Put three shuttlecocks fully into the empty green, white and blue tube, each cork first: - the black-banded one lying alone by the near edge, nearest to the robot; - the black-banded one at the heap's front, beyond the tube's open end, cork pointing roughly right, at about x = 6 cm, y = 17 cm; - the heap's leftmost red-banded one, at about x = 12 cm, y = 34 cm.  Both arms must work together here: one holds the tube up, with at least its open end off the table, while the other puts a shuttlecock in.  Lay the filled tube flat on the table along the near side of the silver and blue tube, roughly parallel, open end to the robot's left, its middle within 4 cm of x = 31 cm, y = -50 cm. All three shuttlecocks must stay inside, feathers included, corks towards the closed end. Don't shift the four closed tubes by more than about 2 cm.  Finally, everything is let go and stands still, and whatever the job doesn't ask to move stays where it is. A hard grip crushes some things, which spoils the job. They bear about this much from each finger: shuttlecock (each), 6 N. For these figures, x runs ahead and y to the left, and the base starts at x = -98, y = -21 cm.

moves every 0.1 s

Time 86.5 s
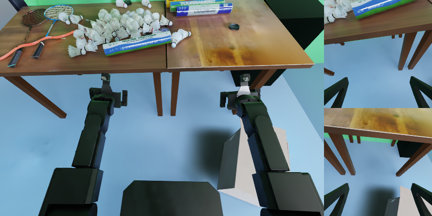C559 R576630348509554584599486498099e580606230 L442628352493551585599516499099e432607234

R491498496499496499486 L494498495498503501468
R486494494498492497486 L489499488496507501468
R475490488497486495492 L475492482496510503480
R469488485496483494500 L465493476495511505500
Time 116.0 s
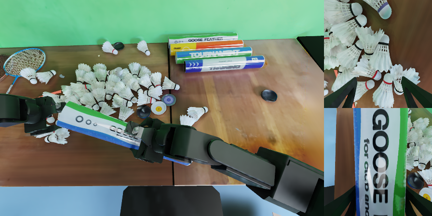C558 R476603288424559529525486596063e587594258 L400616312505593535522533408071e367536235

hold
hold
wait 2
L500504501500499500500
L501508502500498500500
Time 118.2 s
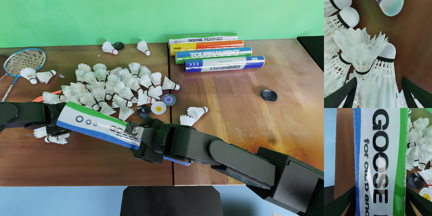C558 R476603288424559529525486596063e587594258 L401633317504594535525533409071e372551240

hold
hold
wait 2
L500500500500501500474
L500500500500501500474
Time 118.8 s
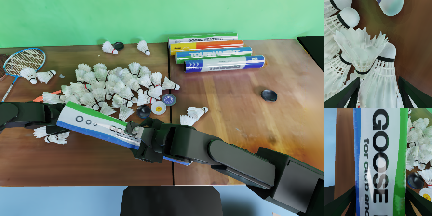C558 R476603288424559529525486596063e587594258 L401633318504594535525533409053e372551240

L500500500500500500485
hold
hold
hold
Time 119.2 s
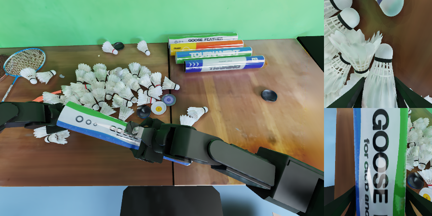C558 R476603288424559529526486596063e587594258 L401633318504594535525533409045e372550240

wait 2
L493485495
L486470490
L484449492500505503500
L487437497500508505500
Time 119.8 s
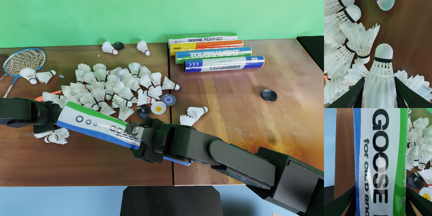C558 R476603288424559529525486596063e587594258 L398623313504595531521529407045e369542238

L502433503502512504500
L508430508503515504500
L510431503502516504500
L512433502503515505500
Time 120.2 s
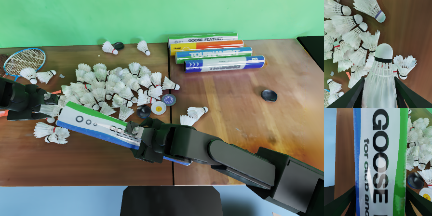C558 R476603288424559529526486596063e587594258 L402600313506596528501528404045e366530238

L516436494503515505500
L520439489503516505500
L524444481503515505500
L527448478504514505500
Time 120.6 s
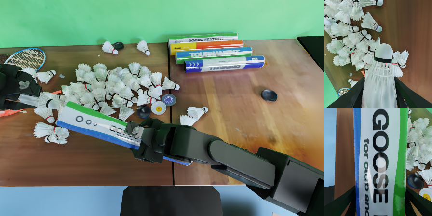C558 R476603288424559529526486596063e587594258 L410578307507596528481529406045e365522236

L528455470502515506500
L530457469501515506500
L517474482502510504500
L504491494502504502500
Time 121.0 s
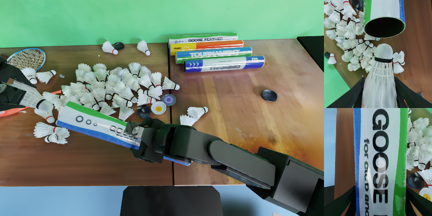C558 R476603288424559529526486596063e587594258 L421564299508595530464531412045e365518236

L496501495
L496500496
L496500497
L496500497
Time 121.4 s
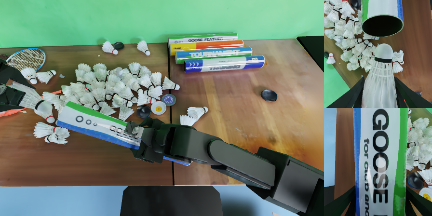C558 R476603288424559529526486596063e587594258 L420565299507595530464530412045e365517236

L498500498
L499500498
hold
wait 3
L512508500
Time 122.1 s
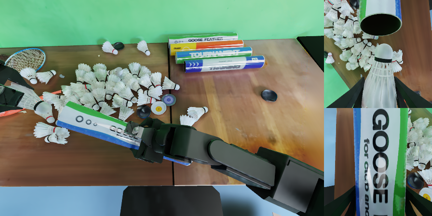C558 R476603288424559529526486596064e587594258 L419565299505595530466529411045e365517236

L522515499
L530519496499503499500
L527515497499505499500
L521510498500504499500
